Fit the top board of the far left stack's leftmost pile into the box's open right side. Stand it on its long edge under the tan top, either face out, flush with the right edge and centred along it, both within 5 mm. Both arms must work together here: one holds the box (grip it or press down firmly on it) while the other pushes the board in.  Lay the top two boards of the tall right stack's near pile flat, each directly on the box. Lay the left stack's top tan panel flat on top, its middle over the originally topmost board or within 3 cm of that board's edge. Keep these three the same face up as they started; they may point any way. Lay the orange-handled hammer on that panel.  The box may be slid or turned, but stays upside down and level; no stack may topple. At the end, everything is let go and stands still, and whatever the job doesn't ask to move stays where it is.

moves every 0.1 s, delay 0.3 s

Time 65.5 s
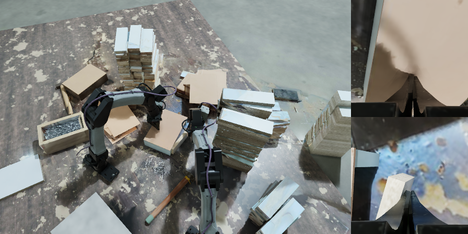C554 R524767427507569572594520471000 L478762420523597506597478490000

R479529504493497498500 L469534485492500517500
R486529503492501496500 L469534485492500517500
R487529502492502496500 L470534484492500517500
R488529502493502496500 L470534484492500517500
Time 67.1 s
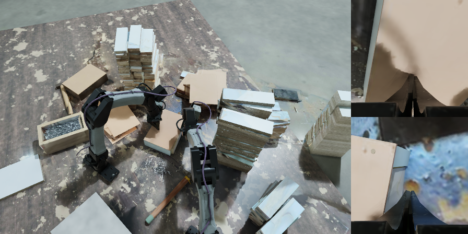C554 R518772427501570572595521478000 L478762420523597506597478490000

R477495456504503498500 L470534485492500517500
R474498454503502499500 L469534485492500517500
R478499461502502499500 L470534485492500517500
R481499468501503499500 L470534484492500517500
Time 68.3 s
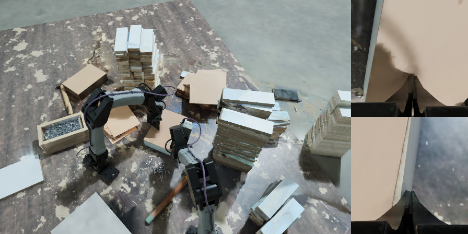C554 R502767402502568573595521478000 L478762420523597506597478490000

R489513503498497499500 L470534485492500517500
R488505504501494502500 L470534485492500517500
R492505502500494502500 L480526489494500512500
R497504500500494502500 L490517493496501506500
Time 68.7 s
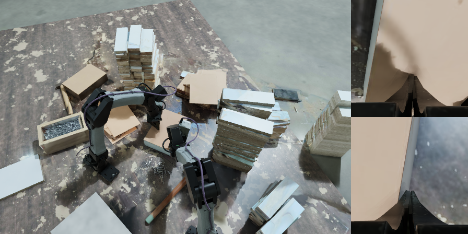C554 R502768402506569572595518476000 L478762420523597506597478490000

R507500495498494501514 L496509495497500503500
R517495490496495499506 L502501498498499499500
R522482490495496498513 L506496500499499497500
R524474490493497497506 L510490503500499495500
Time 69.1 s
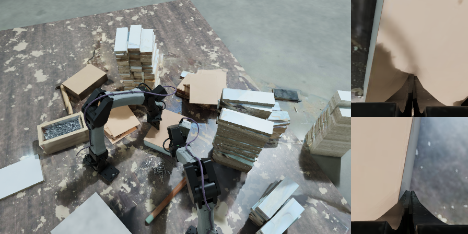C554 R502769401502569572595520478002 L478762420523597506597478490000

R522466493492497496526 L511489503501499494500
R518459499492497496519 L511487504501499494500
R515461504491497495531 L511488504501499494500
R515469504489498495520 L511490504501499495500
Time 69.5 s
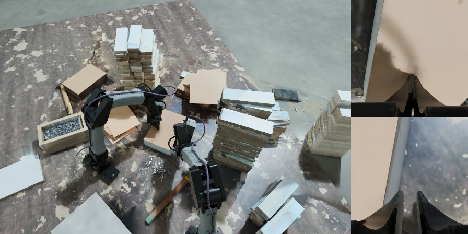C554 R509760400502570571595520477022 L478762420523597506597477490000

R515474503490498495525 L504498501500500499500
R514479502491498496514 L498505499499500502500
R511492502491498496513 L498505500
R508500503493498497505 L498505500
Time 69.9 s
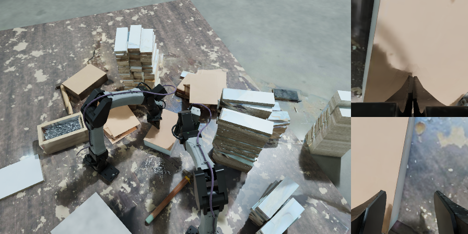C554 R512741406502569573595520477057 L479761420524597507597476490000

R505512501492498497500 L498505499
R503521499491498496500 L499504499
R503519499493499496500 L499504499
R502514501496500496500 L499505499
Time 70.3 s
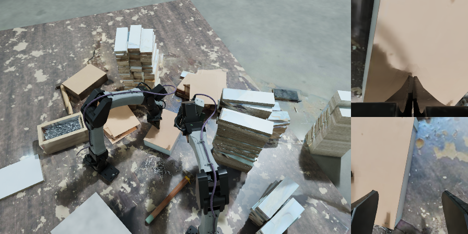C554 R514732408503567574595521477070 L479761420524597507597476490000

R502513502496500496500 L499504499
R502514502496500497500 L499505499
R503514502496500497500 L499505499
R503514502496500497500 L499504499
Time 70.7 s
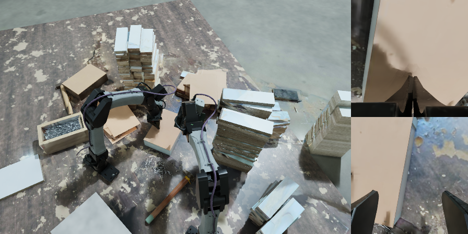C554 R514732407503568573595520477070 L479761420524597507597476490000

R503514502496500497500 L499504499
R503514502496500497500 L499504499
R503514502496500497500 L499505499
R502513502496500497500 L499504499
R502512502496500497500 L499504499
R503508501497500497500 L498504499
R503503501 L499504499
R503501501 L499504499
R503501500 L499504499
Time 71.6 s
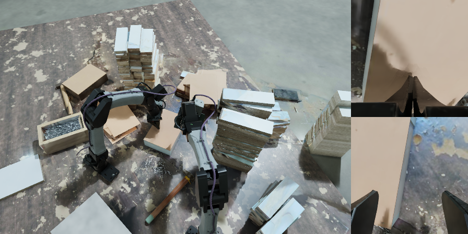C554 R514735408503570571595519477070 L479761420524597507597476490000

R503502500 L499504499
R503502500 L499504499
R502502500 L499504499
R503502500 L499504499
R503502500 L499504499
R503502500 L500504500
R502502500 L500504500
R502502500 L500504500
R502502500 L500504500
R502503500 L500504500
R502503500 L500503500
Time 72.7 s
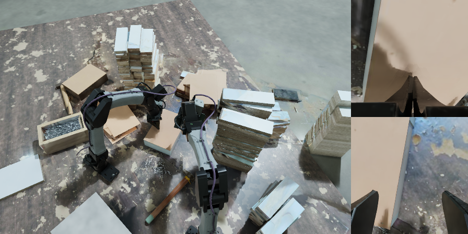C554 R515735408504570571595518477070 L478761420524597506597477490000

R502502500 L500502500
R501502500
hold
hold
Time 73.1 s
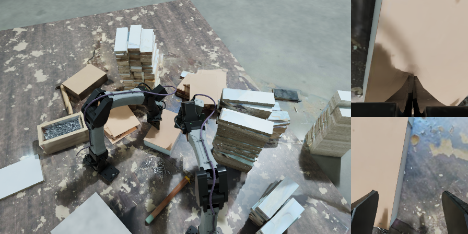C554 R515735408505571571596517476070 L478762420523597506597477490000

hold
R501495486499497496500 L497488498
R502491471498495493500 L495476495499500501500
R501479451498490489500 L493463495501501502500
R499464434499485486500 L493452497503503503500
R497448430503482489500 L494445498506505500500
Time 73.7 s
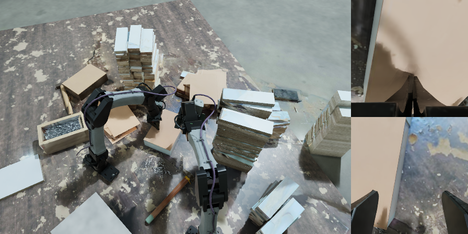C554 R516736407506572569596514477070 L477761419521598504597479490000

R499445431504481493500 L495442498509508499500
R506453432505482496500 L498441496515514496500
R508463433504483498500 L502441494520520494500
R513468436505485501500 L509438495526525490500
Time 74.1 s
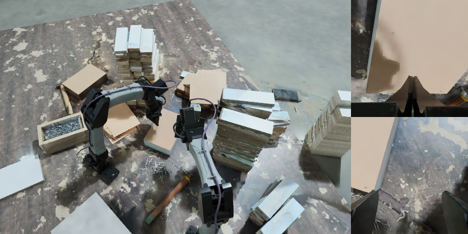C554 R516723389504570572600503491070 L477749420521598506597480488000

R519467440507487503500 L516434499531528486500
R527467446510490505500 L517433498533529485500
R529469450511491507500 L516433497533529485500
R533466461516493507500 L517432497534529485500
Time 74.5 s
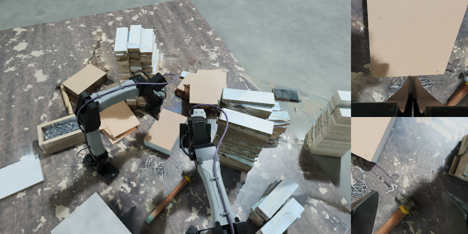C554 R522708371497563577600501503070 L479733418530594518590478463000

R535462469521493507500 L518430497534530484500
R538464473523494504500 L521428492532532481500
R539464476524494502500 L523426486530534479500
R543467483523495499500 L526424481528534476500
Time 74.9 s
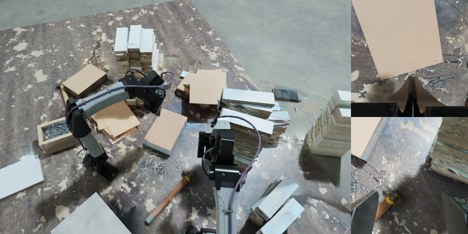C554 R540696357498550586600506499070 L482719413545584528573483433000

R547471488522496498500 L528422477526534473500
R544467490521495494487 L530420471522534469500
R540462491520494490487 L531418467518535466500
R533463494518492488473 L532417461514536463500
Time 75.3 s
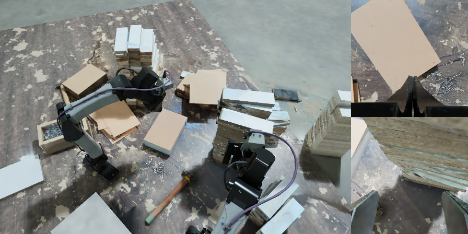C554 R562688349508534594599509488070 L486704408564571528546493412000

R530465496516491487480 L532415457512537462500
R526465497515491488468 L536423458509536463514
R526467497514492489479 L539428460508535465506
R526471503511496490477 L537435464505530468508
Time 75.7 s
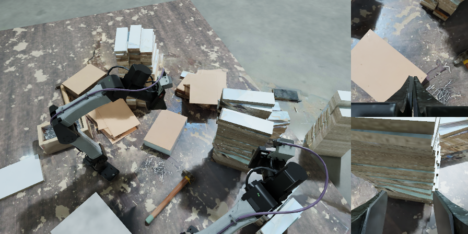C554 R580683345514522597598508483038 L493691399584553511517494402000

R525474509509500491489 L535440468503526470500
R517478520508500493487 L532449475503521474521
R512481527507501494495 L530454480503517476517
R504484533506499496500 L530460484503513478530
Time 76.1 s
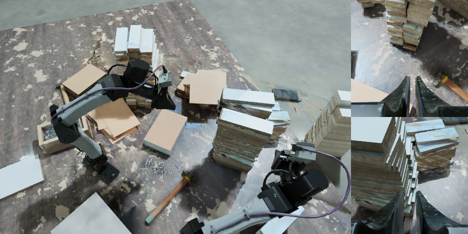C554 R593679345517513598598504483005 L503680391593534487489493401010

R499485535505499497500 L529464486502511480521
R497485526504499497500 L527467488502510482527
R494486519504498497500 L524471489501509483515
R495486509504499497500 L518472491502507485514
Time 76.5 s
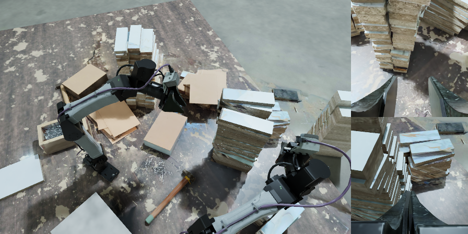C554 R597678354515511598599503484000 L511677388594524476477494403046

R495487505504499498500 L512472491502506486506
R492490501503498498500 L507472491502505488500
R488492498503497499500 L505473492502504489500
R488493498503496499500 L501476495503502490500
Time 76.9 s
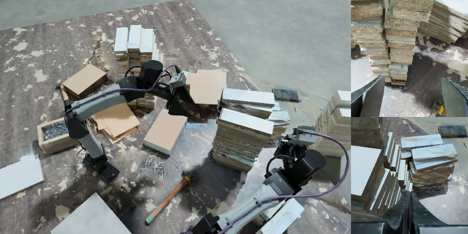C554 R597678358515511598599502484000 L517677387594520472473494404066

R488493498503497499500 L497477498504500490500
R489493498503497499500 L497476498504500490500
R489493498503497499500 L497476498504500490500
R489493498503497499500 L497476498504500490500
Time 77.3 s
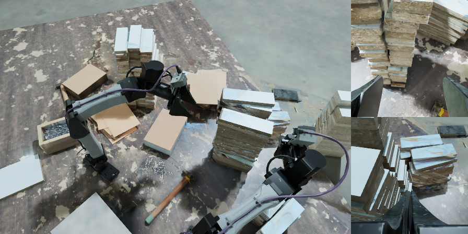C554 R597678358515511598599502484000 L518677387594519472472493404066

R489493498503497499500 L497476498504500490500
R489493498503497499500 L498477498504500490500
R489493498503497499500 L498477498503500491500
R491493499502497499500 L498481499503500492500
R494495500 L499486499502500494500
R497498501 L500487499502500494500
R499499501 L500487499502500494500
L500487499502500494500
